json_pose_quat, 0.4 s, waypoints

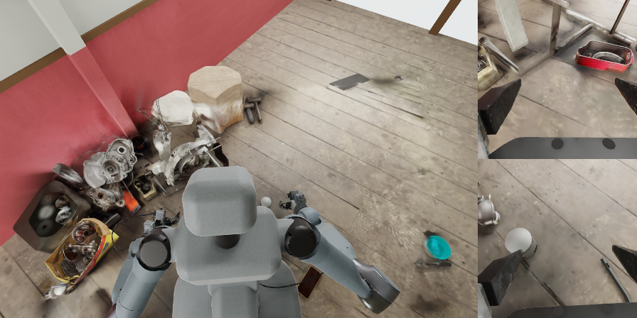R 318 -322 211, 62 6 -78, 13 -99 3, 101. L 296 328 234, 78 -22 -58, -26 -97 1, 101. Camera -176 -38 1510, 51 -2 -86, -7 -100 -2
{"right": {"position": [0.318, -0.322, 0.211], "rotation": [0.008, -0.942, -0.065, -0.330], "gripper": 0.101}, "left": {"position": [0.296, 0.328, 0.234], "rotation": [0.066, 0.882, -0.113, 0.452], "gripper": 0.101}}

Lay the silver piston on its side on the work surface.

{"right": {"position": [0.335, -0.206, 0.097], "rotation": [-0.066, -0.897, 0.149, -0.412]}}
